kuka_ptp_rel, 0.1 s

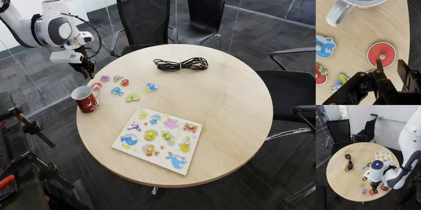R joints 24 53 5 -110 -15 163 3, 503 300 80, 0 0 -100, -60 80 0, 30. Camera 341 -493 589, 39 56 -73, 75 -65 -9

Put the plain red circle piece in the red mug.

PTP_REL {A1 -0.22, A2 0.33, A3 0.11, A4 0.06, A5 -0.13, A6 0.41, A7 -0.04}
GRIP(30.3)
